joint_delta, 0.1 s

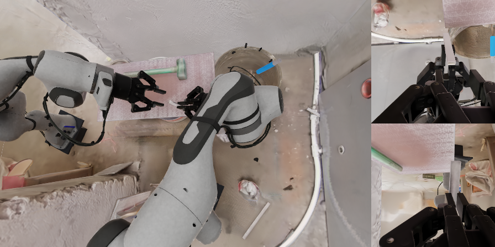R joints -18 -24 7 -143 55 83 -130, 332 -305 480, -23 85 -47, -97 -26 1, 12. L joints -68 13 2 -98 -17 155 21, 319 -249 552, 19 -69 -70, 97 26 0, 41. Camera 225 -518 1149, 7 25 -97, 39 -90 -20

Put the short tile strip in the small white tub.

R500500499499500500498489 L499524499513501512495501
